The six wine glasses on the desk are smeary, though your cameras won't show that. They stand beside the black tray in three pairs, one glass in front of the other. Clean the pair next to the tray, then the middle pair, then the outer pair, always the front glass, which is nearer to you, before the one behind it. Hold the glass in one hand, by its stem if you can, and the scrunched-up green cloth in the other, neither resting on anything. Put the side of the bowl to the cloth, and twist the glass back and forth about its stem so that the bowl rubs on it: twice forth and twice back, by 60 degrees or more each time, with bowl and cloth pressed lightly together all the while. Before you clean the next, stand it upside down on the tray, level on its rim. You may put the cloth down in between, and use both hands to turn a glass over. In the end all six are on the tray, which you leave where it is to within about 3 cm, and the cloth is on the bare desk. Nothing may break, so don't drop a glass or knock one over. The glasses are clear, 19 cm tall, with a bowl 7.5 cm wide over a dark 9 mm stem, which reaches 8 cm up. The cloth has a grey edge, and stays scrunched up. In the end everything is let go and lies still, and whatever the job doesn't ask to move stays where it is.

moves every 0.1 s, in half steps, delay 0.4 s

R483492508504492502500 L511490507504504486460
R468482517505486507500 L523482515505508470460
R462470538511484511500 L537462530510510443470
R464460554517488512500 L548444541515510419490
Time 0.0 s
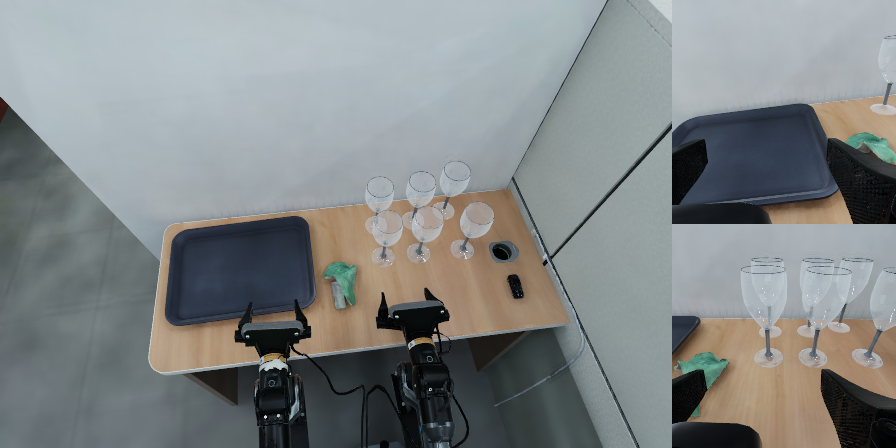C558 R536729346490534594599500511100 L458723337488523597599511509100

R471454565519496512500 L551432552517508401500
R477454566519502512500 L550428556514504395500
R495466562515512506500 L550434560510504392500
R512474560512522499500 L550438560506504390500
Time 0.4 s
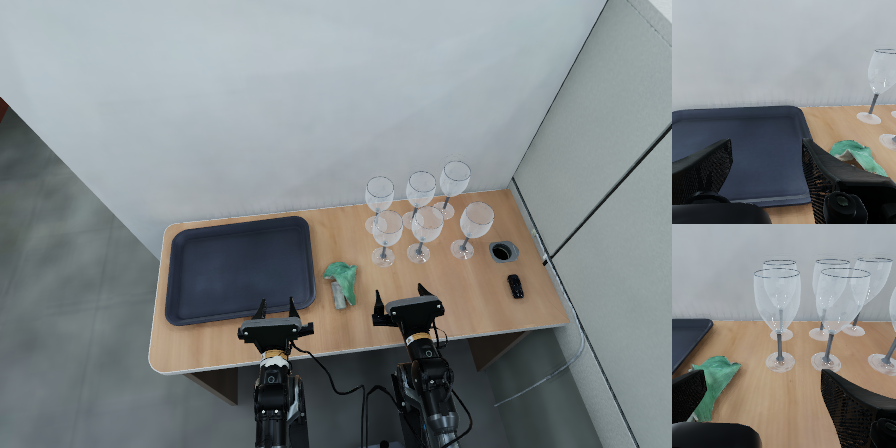C558 R531727349482533593598504517100 L462722340495523597600494506058

R513476562513532493500 L539448565504496392500
R511476566513538489500 L527454569500490391500
R508476553513536487500 L522466573498484391500
R500474540515528488500 L526476575496484391500
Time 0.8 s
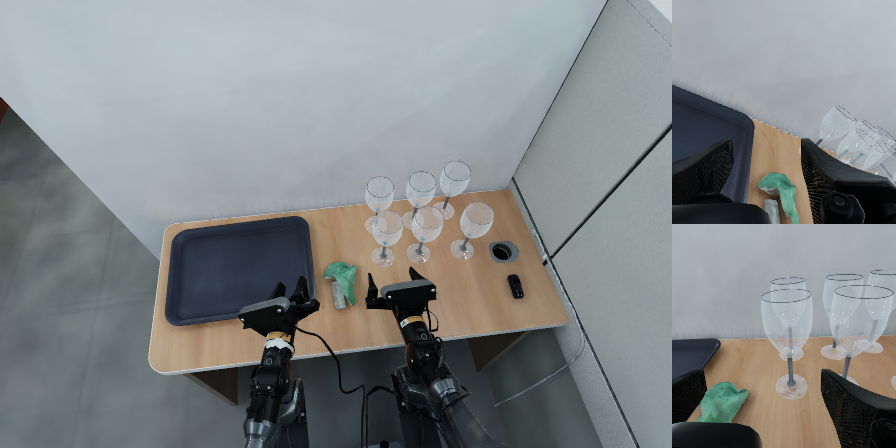C558 R527724359480526594598508518100 L471713348511516598581442501057

R500480522511516491500 L530492576497482395500
R499484512509508495500 L530502576495478395500
R499490506504504498500 L533512566499476401500
R498490504 L532520560502474408500
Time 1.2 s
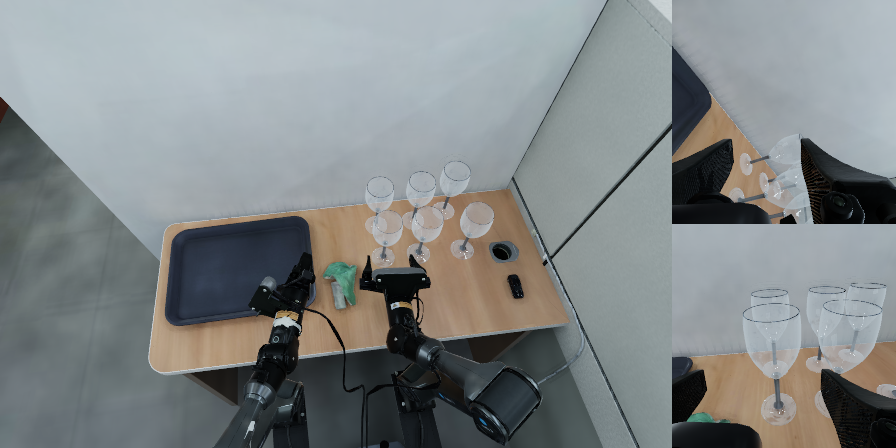C558 R528722367497523597600504502100 L477708359514511598534406506057

R498490504 L523522545504476428500
R497490506 L517514532506480446500
R500492504 L510504517505488470500
R500496502 L505500509506494485500
